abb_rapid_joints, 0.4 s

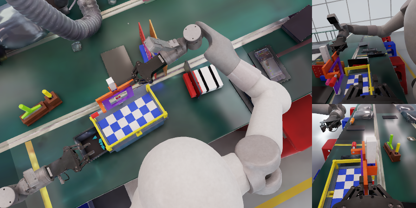R joints 49 45 -45 -88 48 18 70, 418 -17 253, -11 96 -26, 99 11 -1, 8. L joints 47 68 -32 -111 -71 -15 -77, 256 206 265, 12 -99 2, -99 -12 -9, 20. Camera 90 43 1037, 26 -12 -96, -42 -91 0
T_ROB_R: MoveAbsJ [49.1,44.9,-44.5,-87.9,48.3,17.6,69.9], vmax, fine, tool0;
T_ROB_R: g_MoveTo 7.6;
T_ROB_L: MoveAbsJ [47.2,68.5,-32.3,-111.2,-70.9,-15.2,-76.8], vmax, fine, tool0;
T_ROB_L: g_MoveTo 20.4;

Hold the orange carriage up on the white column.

T_ROB_R: MoveAbsJ [53.0,46.3,-45.7,-89.2,51.2,19.6,69.1], vmax, fine, tool0;
T_ROB_R: g_MoveTo 0.0;
T_ROB_L: g_MoveTo 21.4;
